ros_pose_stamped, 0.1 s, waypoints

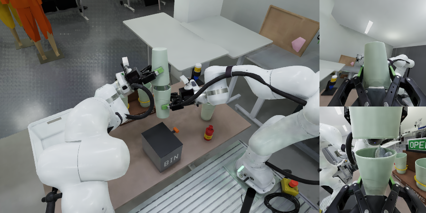R 408 -50 273, 38 92 -12, 87 -40 -30, 77. L 459 -83 459, -25 -88 41, -86 39 32, 79. Camera -182 337 982, 59 -38 -72, -54 -84 1
right_pose: {position: {x: 0.4083, y: -0.0502, z: 0.2733}, orientation: {x: -0.679, y: -0.315, z: -0.488, w: 0.449}}
right_gripper: {position: 0.0771}
left_pose: {position: {x: 0.4589, y: -0.0831, z: 0.4589}, orientation: {x: 0.398, y: -0.366, z: 0.380, w: 0.751}}
left_gripper: {position: 0.0788}

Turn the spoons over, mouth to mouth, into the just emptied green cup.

right_pose: {position: {x: 0.4060, y: -0.0432, z: 0.2744}, orientation: {x: -0.681, y: -0.313, z: -0.484, w: 0.452}}
right_gripper: {position: 0.0370}
left_pose: {position: {x: 0.4569, y: -0.0828, z: 0.4544}, orientation: {x: 0.397, y: -0.367, z: 0.380, w: 0.751}}
left_gripper: {position: 0.0387}
